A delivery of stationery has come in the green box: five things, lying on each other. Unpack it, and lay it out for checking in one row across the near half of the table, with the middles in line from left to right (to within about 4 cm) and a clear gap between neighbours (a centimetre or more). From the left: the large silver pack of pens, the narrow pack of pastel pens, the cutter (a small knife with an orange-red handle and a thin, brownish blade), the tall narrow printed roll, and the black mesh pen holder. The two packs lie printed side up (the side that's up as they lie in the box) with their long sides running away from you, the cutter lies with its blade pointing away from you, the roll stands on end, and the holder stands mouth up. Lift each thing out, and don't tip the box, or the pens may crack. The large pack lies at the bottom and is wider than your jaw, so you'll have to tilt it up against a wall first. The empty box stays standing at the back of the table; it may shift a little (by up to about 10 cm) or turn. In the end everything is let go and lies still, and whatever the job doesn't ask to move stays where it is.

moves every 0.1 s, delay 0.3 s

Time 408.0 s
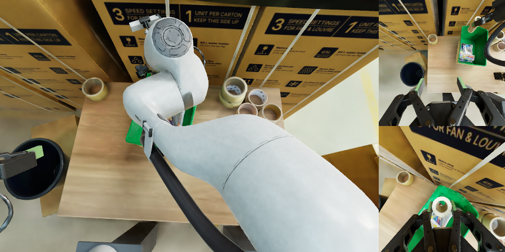C572 R470640349475586544589503546048e540556221 L408601269501587549600500499086e421560118

R501500503
R500499502
R499499502
R498499503
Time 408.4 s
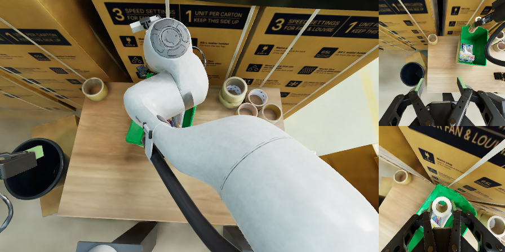C572 R471640349477587544589500545048e539556220 L408601269501587549600500499086e421560118

R499499503
R499499503
R499500502
R499501502
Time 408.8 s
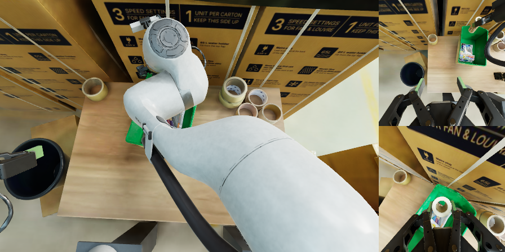C572 R471640349478587544590500545048e539556220 L408601269501587549600500499086e421560118

R499502502
R499502501
R500502501
hold
hold
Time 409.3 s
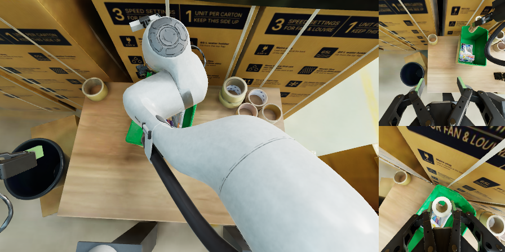C572 R471640349478587544589500545048e539556220 L408601269501587549600500499086e421560118

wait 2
R507498482498491497490
R515497464496481494490
R525496439493469491490
R533492418491461491490
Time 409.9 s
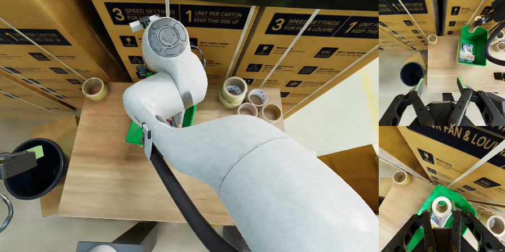C572 R471640350478587544589499545048e540556220 L408601269501587549600500499086e421560118

R537489404490457493490
R539487396491454494490
R539488392493453496490
R538490392494452498490
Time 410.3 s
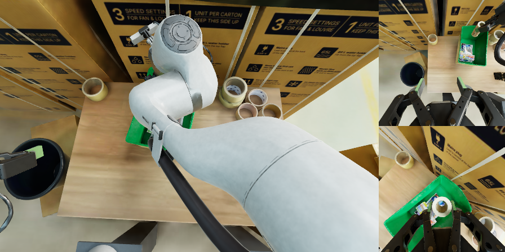C572 R477641339476591533574495568048e545551217 L408601269501587549600500499086e421560118

R538492392495452501490
R538493394496453503490
R538497396497454506490
R537501398498454508490
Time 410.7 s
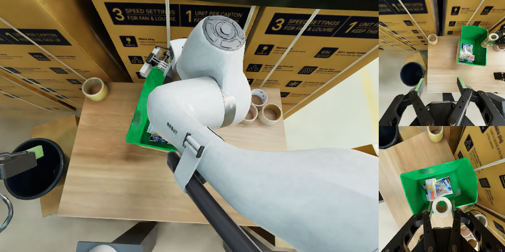C572 R489637311470595509530500596048e558540202 L408601269501587549600500499086e421560118

R535514402499457510490
R534526407499460511490
R531543417500467511490
R527556425500472511490
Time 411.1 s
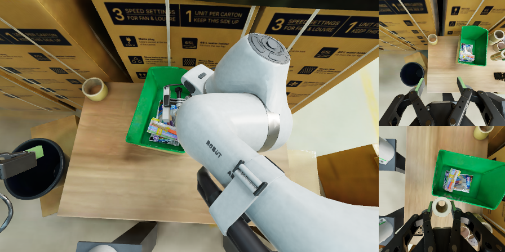C572 R499637288466594491489505599048e564535190 L408601269501587549600500499086e421560118

R523566434500478510490
R520571443501482510490
R516570455503486508490
R512567465503489507490
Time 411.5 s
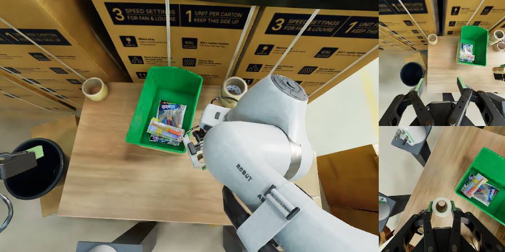C572 R510652265463589474453506588048e568533184 L408601269501587549600500499086e421560118

R507560476503493505490
R504554484502495503490
R501542490502497502490
R500533494
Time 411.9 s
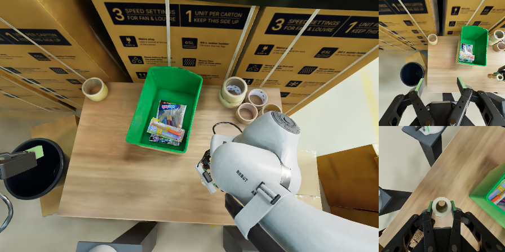C572 R515669255461587470443503582048e566534187 L408601269501587549600500499086e421560118

R499520495
R499511497
R498505498503500501490
R498502498503500502490
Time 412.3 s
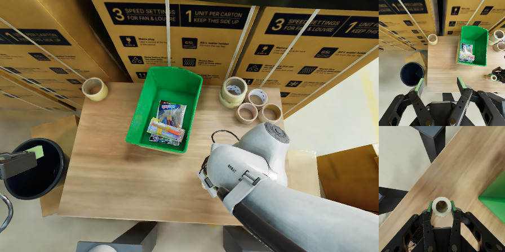C572 R516682252461587468441503580048e563536196 L408601269501587549600500499086e421560118

R498502498503500502490
R498502497
R500502496
R501502495
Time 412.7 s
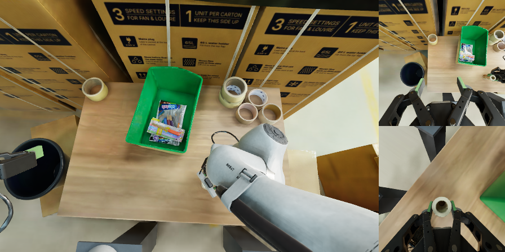C572 R516682252461587469441502580048e563537197 L408601269501587549600500499086e421560118

R502501495
R502500497
R501499499
R501498500
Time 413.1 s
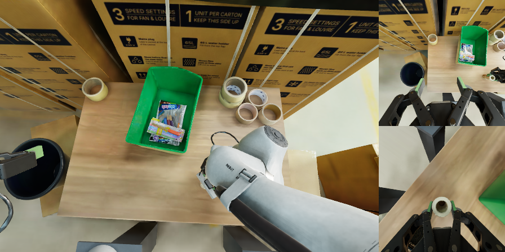C572 R515683252460587470440500580048e562537197 L408601269501587549600500499086e421560118

R500497500
R500497500
R500498499
R500498499
hold
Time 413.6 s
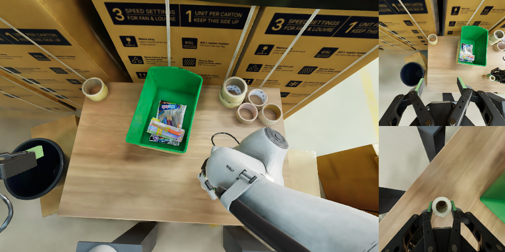C572 R515683252460587471440500580048e562537197 L408601269501587549600500499086e421560118

hold
hold
hold
hold
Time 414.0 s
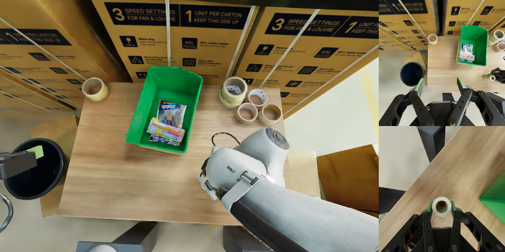C572 R516683251460587471440499580048e563536196 L408601269501587549600500499086e421560118

R500500500499500500524
R500500500499500500524
R500500500499500500524
R500500500499500500516
R500500500499500500508
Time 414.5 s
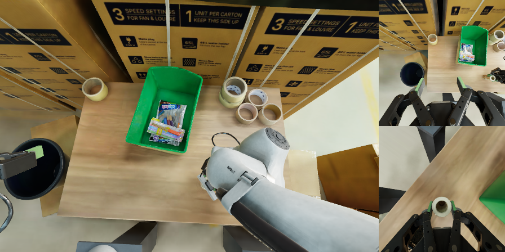C572 R516683251460587471440499580055e563536196 L408601269501587549600500499086e421560118

hold
hold
hold
hold
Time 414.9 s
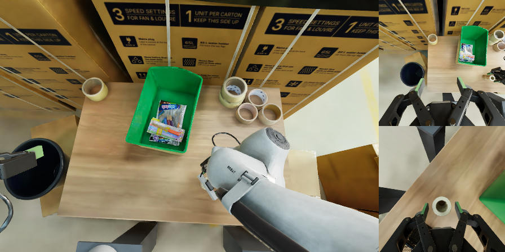C572 R516683251460587471441499580072e563536196 L408601269501587549600500499086e421560118

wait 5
R505488503
R509475506
R511456508
R512440508
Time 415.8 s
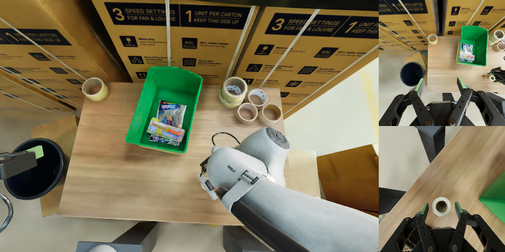C572 R516682251460586470440500580072e563536195 L408601269501587549600500499086e421560118

R500436519501508494500
R489437530500515489500
R473453544500523483500
R461468554499528479500
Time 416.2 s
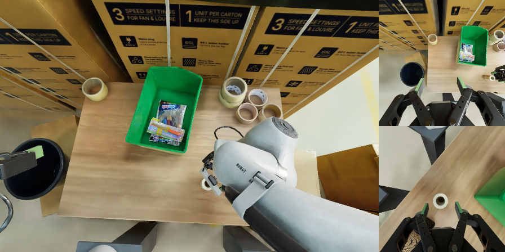C572 R518669255461587469441502581072e566534189 L408601269501587549600500499086e421560118

R453485560500532477500
R448496566500534477500
R445505572502536478500
R444509576504537480500
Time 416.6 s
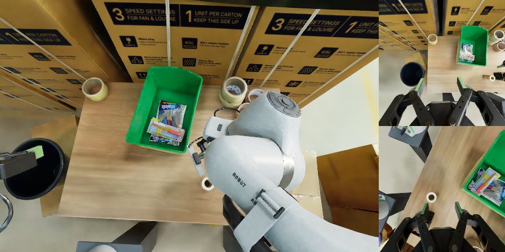C572 R510654268472594479466511594072e566534186 L408601269501587549600500499086e421560118

R444511575506536482500
R445511573507535484500
R451510562507529488500
R458509552506524491500
